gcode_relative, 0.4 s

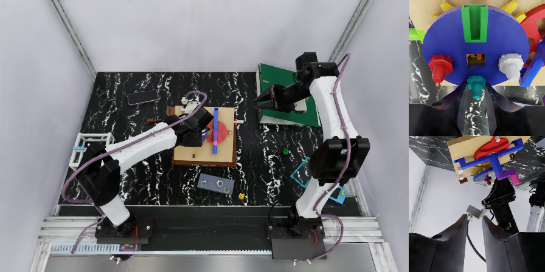R 356 -166 280, 16 60 -78, -97 -6 -24, 20. L 297 64 136, 57 -3 -82, -3 -100 1, 24. Camera -178 10 968, 51 1 -86, 0 -100 -1

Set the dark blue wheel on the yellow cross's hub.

T1 G91 G1 X0.0 Y0.0 Z0.0 A0.0 B0.0 C0.0 S20.2
T2 G91 G1 X2.1 Y-0.4 Z-3.1 A0.0 B0.0 C0.0 S0.0
